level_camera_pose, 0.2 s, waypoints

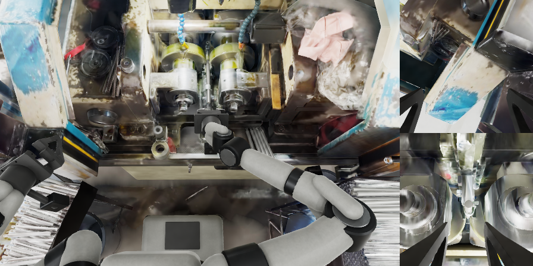R 36 845 369, 1 66 75, -100 1 0, 38. L -352 609 172, -1 63 77, -84 41 -35, 89. Camera 1080, 0 94 33, 100 0 0
R509711342501566575400501500038 L412652293499563577416541465089

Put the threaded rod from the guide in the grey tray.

R509713345499566575400500499025
